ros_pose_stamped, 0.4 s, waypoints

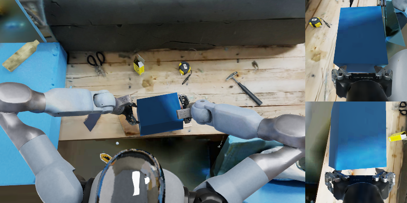R 461 -165 185, 36 20 -91, 87 27 41, 103. L 403 59 185, 14 -44 -89, -96 -27 -1, 88. Camera 26 -34 1364, 36 2 -93, 9 -100 1
right_pose: {position: {x: 0.4613, y: -0.1654, z: 0.1852}, orientation: {x: 0.571, y: 0.793, z: 0.193, w: 0.090}}
right_gripper: {position: 0.1034}
left_pose: {position: {x: 0.4029, y: 0.0592, z: 0.1846}, orientation: {x: 0.774, y: -0.586, z: 0.193, w: 0.140}}
left_gripper: {position: 0.0879}

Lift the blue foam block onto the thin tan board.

right_pose: {position: {x: 0.4735, y: -0.1247, z: 0.1707}, orientation: {x: 0.559, y: 0.800, z: 0.205, w: 0.076}}
left_pose: {position: {x: 0.4252, y: 0.0691, z: 0.1763}, orientation: {x: 0.769, y: -0.586, z: 0.208, w: 0.147}}
left_gripper: {position: 0.0880}
